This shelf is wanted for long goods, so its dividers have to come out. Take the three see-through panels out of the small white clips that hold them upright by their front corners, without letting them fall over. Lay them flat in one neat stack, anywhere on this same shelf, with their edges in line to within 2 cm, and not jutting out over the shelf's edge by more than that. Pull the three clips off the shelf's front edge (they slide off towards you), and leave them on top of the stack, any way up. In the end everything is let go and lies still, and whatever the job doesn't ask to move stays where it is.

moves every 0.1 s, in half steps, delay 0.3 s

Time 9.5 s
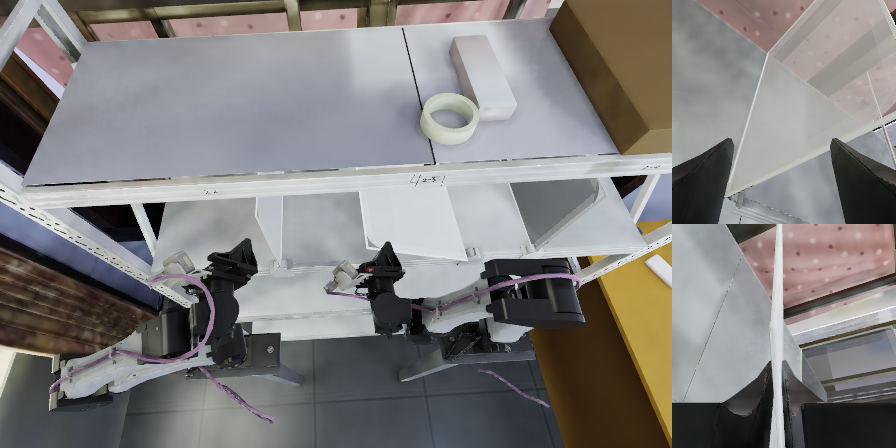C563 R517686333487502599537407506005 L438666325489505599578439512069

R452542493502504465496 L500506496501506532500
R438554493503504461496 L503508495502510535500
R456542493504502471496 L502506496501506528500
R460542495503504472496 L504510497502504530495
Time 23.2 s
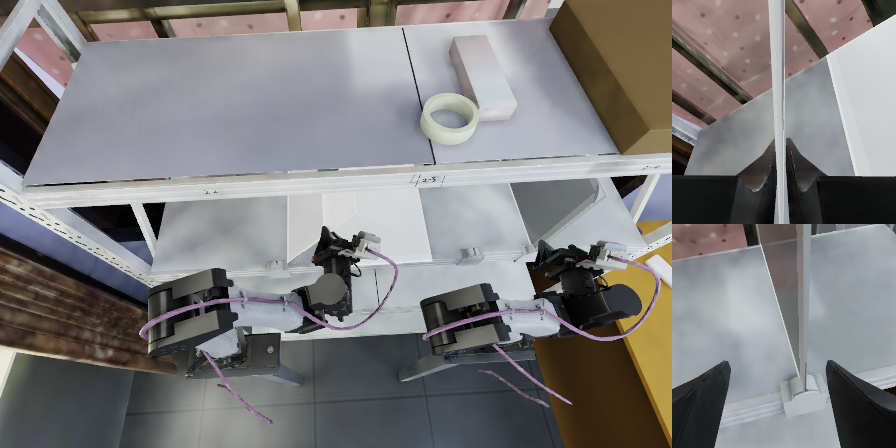C563 R622683333515504599598508484067 L488673340498498600578563503005

R496468498504484502495 L576504493500502530496
R495472497504486502500 L567504492499500527496
R494474503504484502500 L568508491499502531496
R493474510503482504500 L573512491498500533496
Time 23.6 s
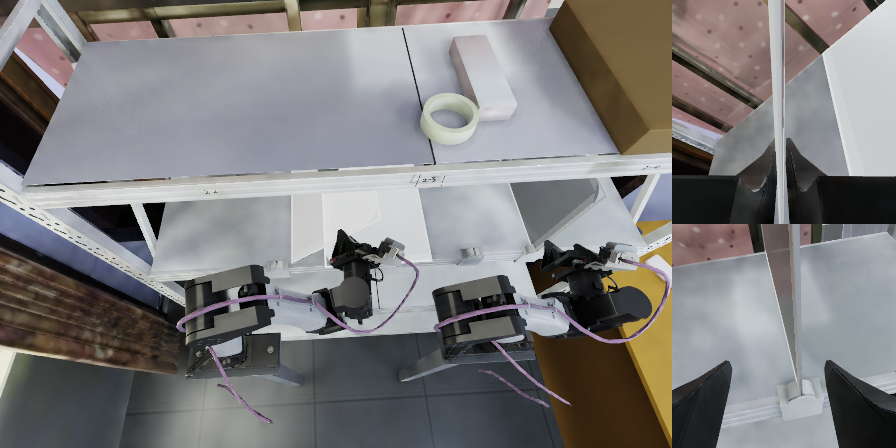C563 R624679332512501599599507488063 L499678339499498600565576502005

R490480511503482508500 L565512491499500529496
R489478512503482504500 L565518489498502530496
R487480516502482505500 L570522487498502530496
R484486514500482509500 L560516489499500524496
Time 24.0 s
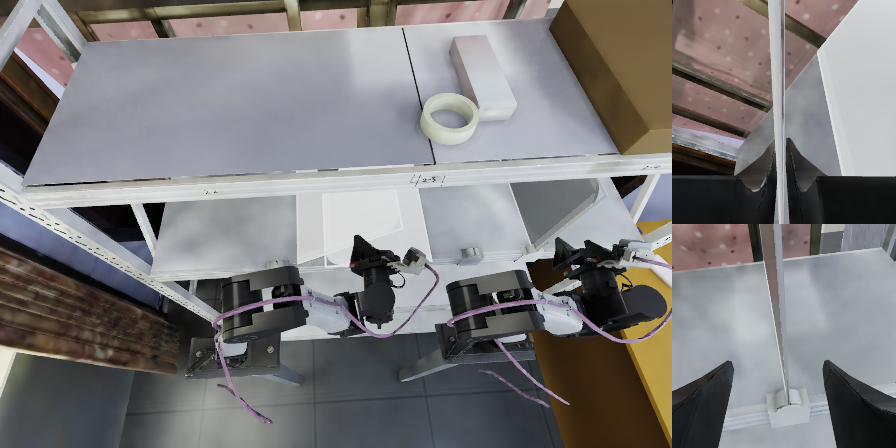C563 R628675333510499600600502490063 L508684338500500600548588500005

R485486512499484506500 L559524486498500526496
R486482513499484502500 L559528486498498530496
R485486512499484502500 L551518488499498520496
R485490512500484500500 L548526487499498520496
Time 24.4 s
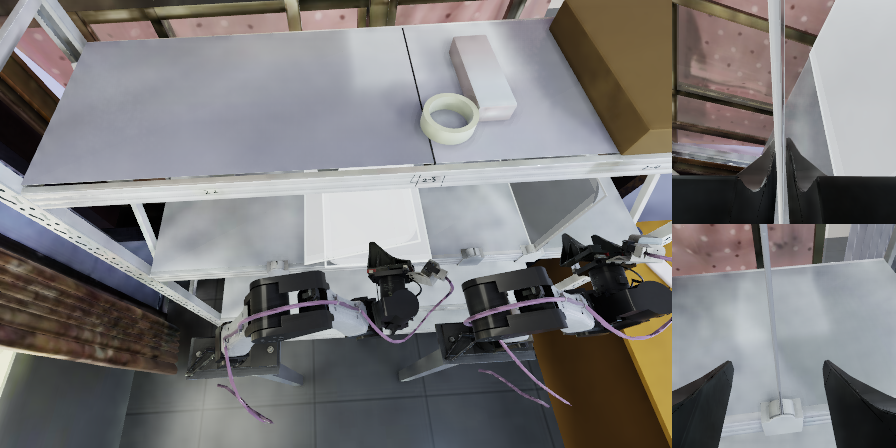C563 R629672334506499600600503494063 L517690336502503600529596497005

R485490512500484500500 L549532488500498522496
R484492510501486503500 L540520489501496512496
R482492509500486504500 L533524488501496512496
R480496508499486511500 L530520491502496510496
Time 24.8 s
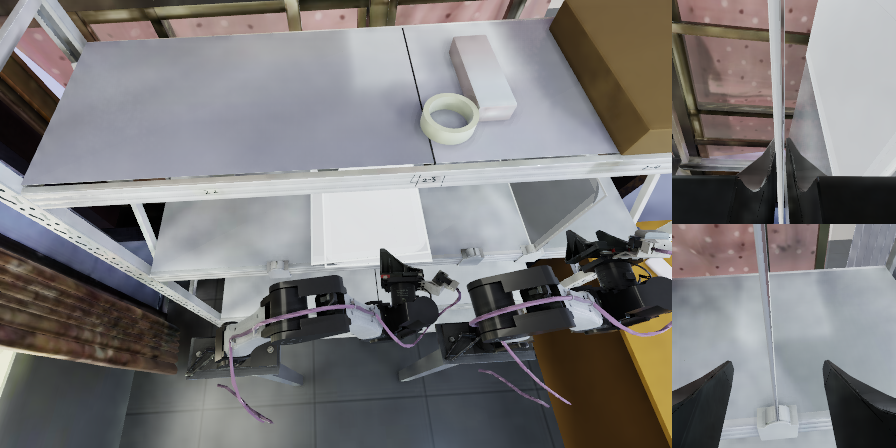C563 R630670335503499600600501497063 L523697335502505600512599494005

R480496508498488508500 L531520492502496505496
R480496508499488506500 L520520492501494503496
R480496508498488504500 L514514494503494495496
R480496508498488504500 L514506496506494485496
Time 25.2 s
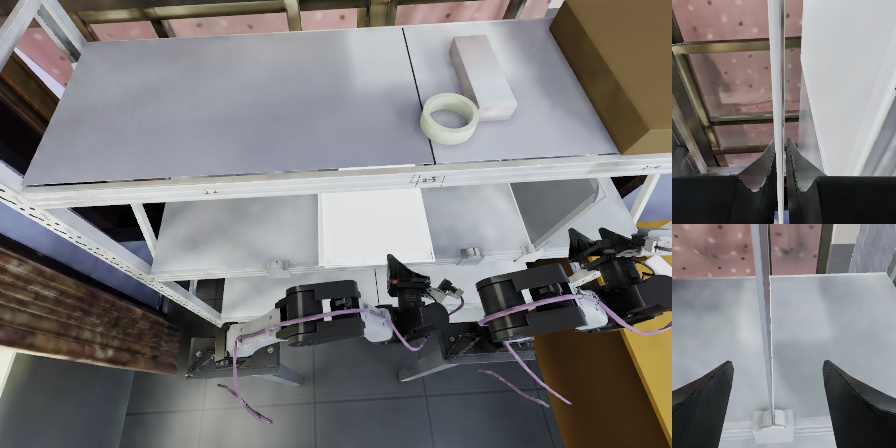C563 R631669336501498600600500499063 L528706334503508600496600492005

R478498507498488504500 L512502495505494487496
R479498505499490502500 L509498496503494495496
R479498505500490500500 L509496496504494493496
R479498505499490502500 L509502496505494491496
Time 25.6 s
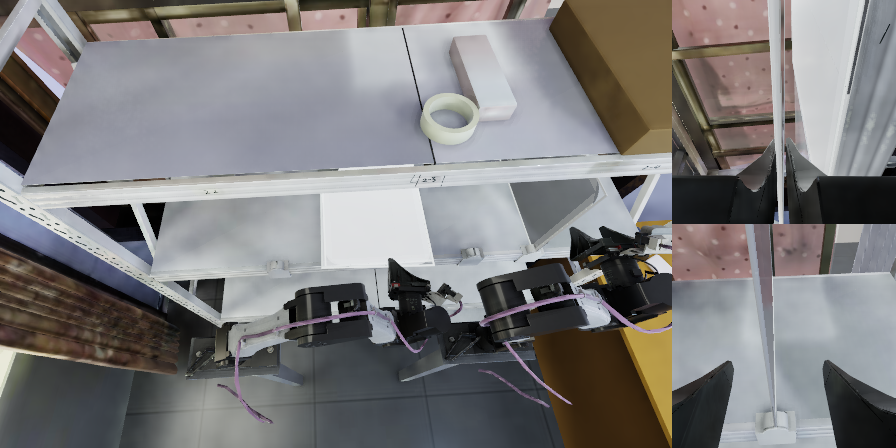C563 R631668336500498600600502500063 L529711334503508600496600492005

R479504505499490506500 L508506497505494494496
R482504504499492506500 L506504497504496497496
R487502502498494504500 L506498497
R493502501 L506494497
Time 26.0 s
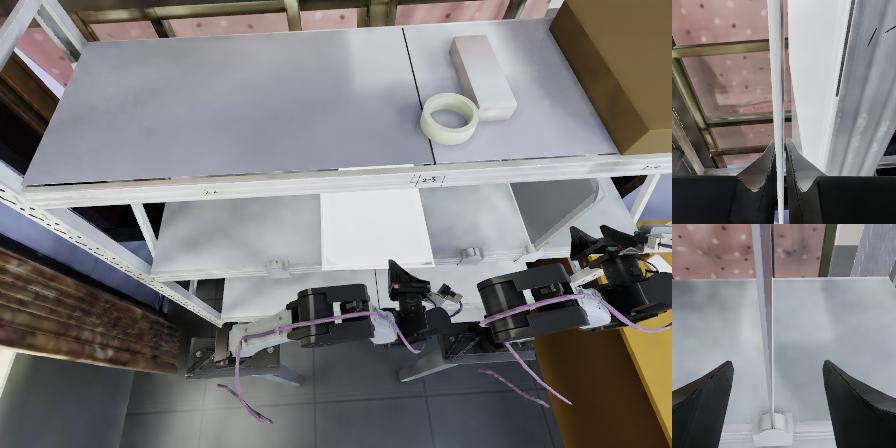C563 R630668337498498600600500502063 L529713334502508600499600492005

L506494497
R500494500502500492500 L506494497
R502494501501500494500 L506494497
L506494497
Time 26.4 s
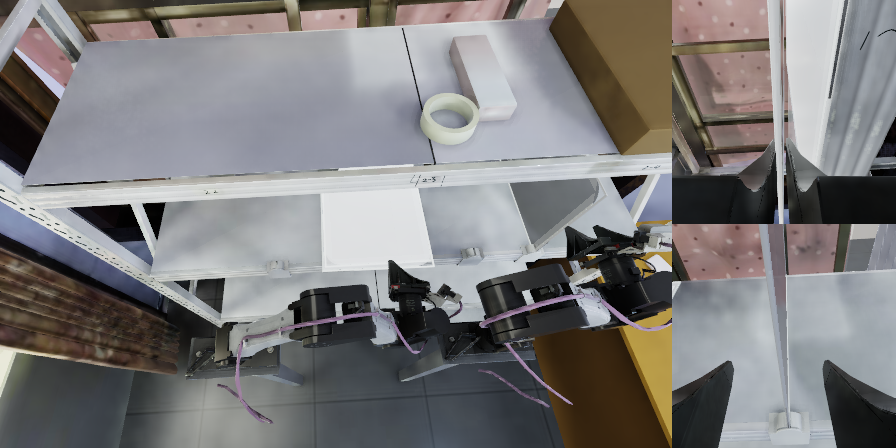C563 R629669337496499600600505504063 L529713334502507600499600493005

R500506500 L504494497
L501494498
L501496498
L501496498
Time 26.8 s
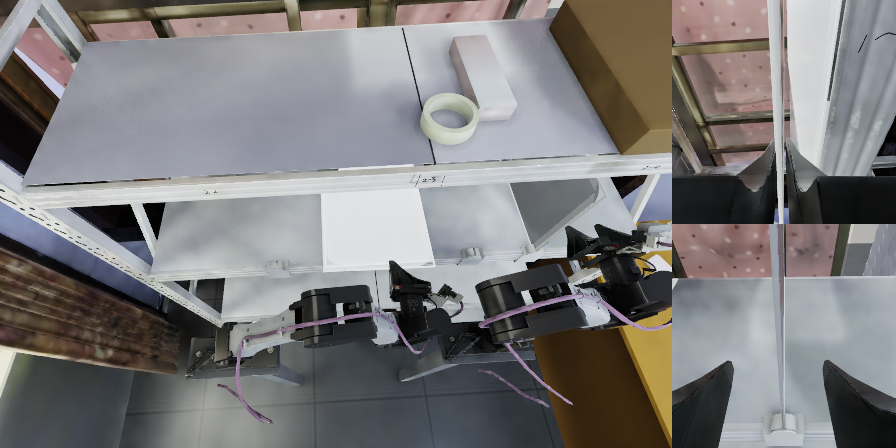C563 R628668337495499600600502505063 L530713334501507600498600493005

L498496499
L498496499
L497496501
L497496501
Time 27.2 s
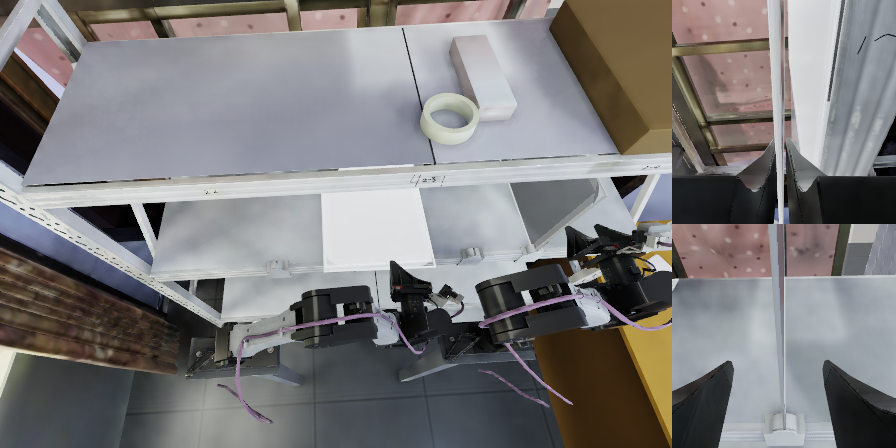C563 R628668337495499600600502505063 L530713333501507600498600493005

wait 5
L500498500501500498540
L500498500501500498540
L502502501499500502540
L502504501497502501540
L504504500497502496537
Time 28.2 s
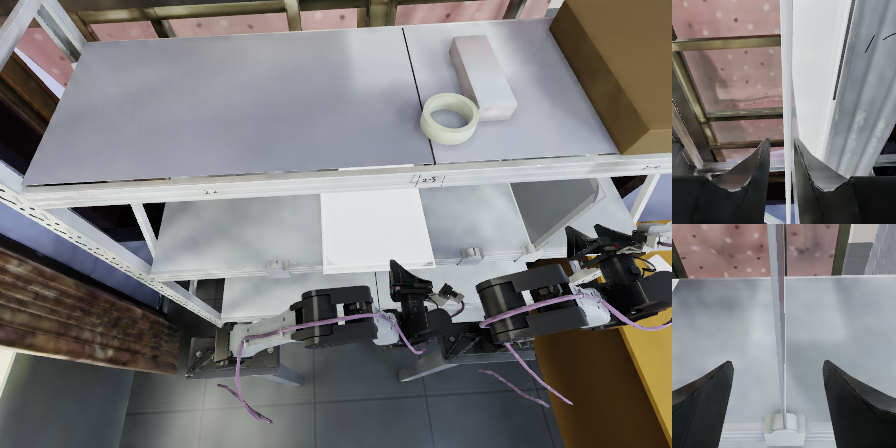C563 R628668337495499600600502505063 L530712333500505600499600495043

L508500502500502491518
L508498502499502493500
L504502500
L502506501
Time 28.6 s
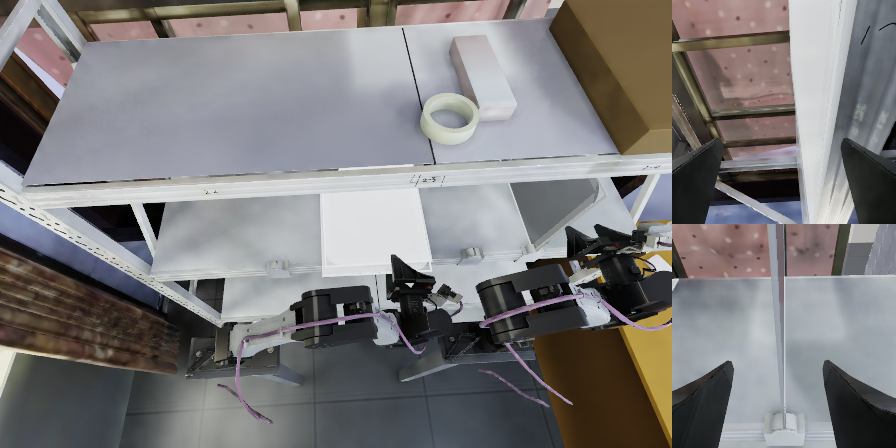C563 R628668337495499600600502505063 L530712333499506600499600494086

hold
L497508501495504484500
L493514501493506471500
L487514502487504455500
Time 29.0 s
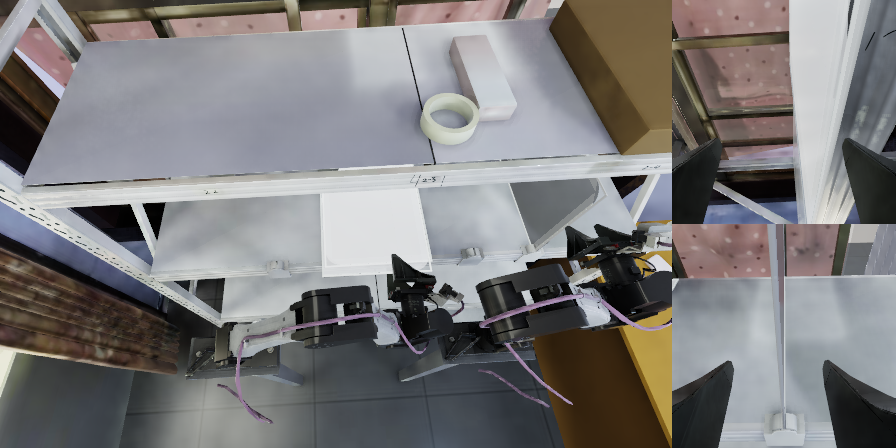C563 R628668337495499600600502505063 L530712333499506600498600494086

L482510504485502447500
L482508504483500437500
L482510504481498433500
L478512507477494436500
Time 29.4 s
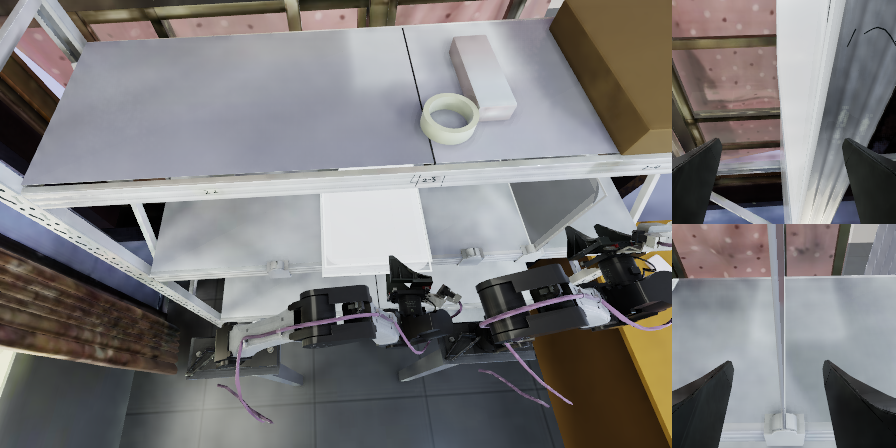C563 R628668337495499600600502505063 L529715333501510600505599490086

L476514508474490437500
L478512504473486436500
L479510500473482436500
L483508493470480437500
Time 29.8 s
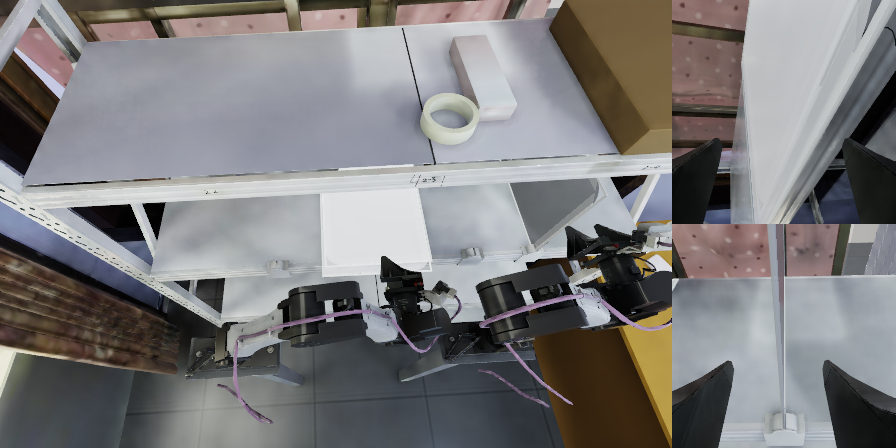C563 R628668337495499600600502505063 L526717333504521598532593479086

L489502492470476437500
L498494487467472438500
L506486485467470438500
L508484481469468439500
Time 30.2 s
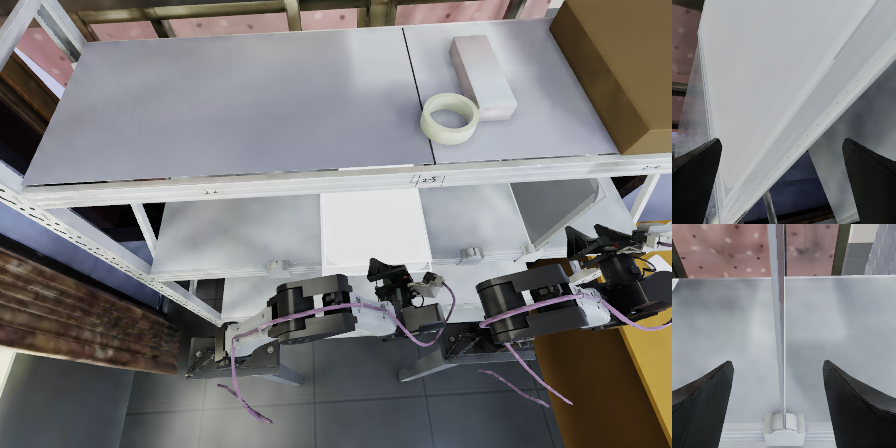C563 R628668337495499600600502505063 L520720331501535594551580470086

L507482479469466443500
L506484476466464448500
L508484477467464451500
L509484478467462451500
